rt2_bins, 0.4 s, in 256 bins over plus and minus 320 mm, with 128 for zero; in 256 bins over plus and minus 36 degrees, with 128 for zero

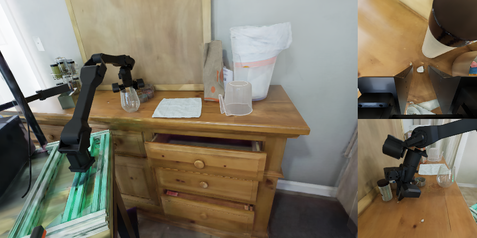R 565 39 14, 38 22 -90, 48 -87 0, 32. Camera -422 -465 351, 87 18 -46, 16 -98 -10

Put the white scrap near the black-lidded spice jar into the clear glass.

0 128 128 128 128 127 127 234
